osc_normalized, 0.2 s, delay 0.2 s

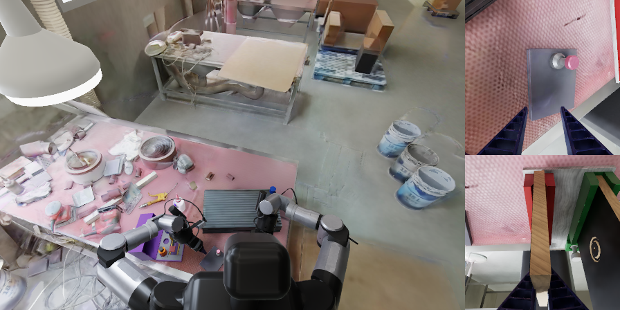R 254 -111 132, -46 17 -87, -33 -94 0, 13. L 291 166 72, -14 -51 -85, -54 -68 50, 42. Camera -73 43 1234, 66 -3 -75, -2 -100 2

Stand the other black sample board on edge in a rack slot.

[-0.003, -0.001, -0.030, 0.000, 0.000, 0.000, 1.00, 0.000, 0.000, 0.000, 0.000, 0.000, 0.000, 0.18]
